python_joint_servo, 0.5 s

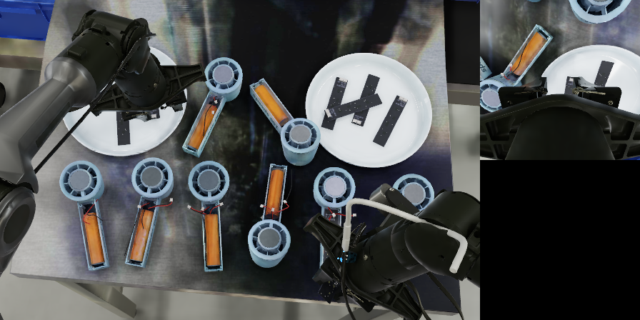R joints 48 64 -44 18 64 81, 93 -111 118, -8 34 -94, 65 73 21, 19. L joints -23 110 -81 -6 58 -36, 362 126 59, 9 -12 -99, -27 95 -14, 36. Camera -20 13 859, 35 -1 -94, 0 -100 1
right.servo_j([0.837, 1.116, -0.761, 0.309, 1.110, 1.412])
right.gripper.move(0.019)
left.servo_j([-0.402, 1.917, -1.413, -0.107, 1.008, -0.629])
left.gripper.move(0.036)

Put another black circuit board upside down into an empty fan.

right.servo_j([1.216, 1.017, -0.491, -0.451, 1.090, 1.698])
right.gripper.move(0.016)
left.servo_j([-0.419, 1.959, -1.454, 0.121, 0.909, -0.611])
